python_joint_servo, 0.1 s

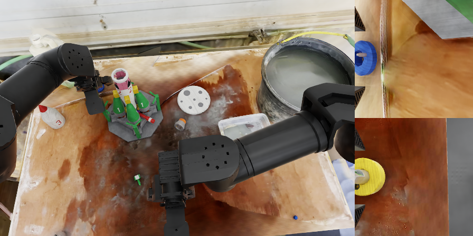R joints -86 -30 107 -129 13 15 80, 245 5 61, 0 -1 -100, 0 100 -1, 71. L joints -91 20 -121 -39 -39 -33 -31, 679 264 18, 49 9 -86, -18 98 1, 72. Camera 155 -5 761, 44 -3 -90, -7 -100 0
right.servo_j([-1.498, -0.519, 1.869, -2.259, 0.224, 0.255, 1.402])
right.gripper.move(0.071)
left.servo_j([-1.584, 0.357, -2.114, -0.679, -0.686, -0.578, -0.543])
left.gripper.move(0.072)

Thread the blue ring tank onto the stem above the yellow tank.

right.servo_j([-1.503, -0.524, 1.863, -2.265, 0.220, 0.259, 1.406])
left.gripper.move(0.032)
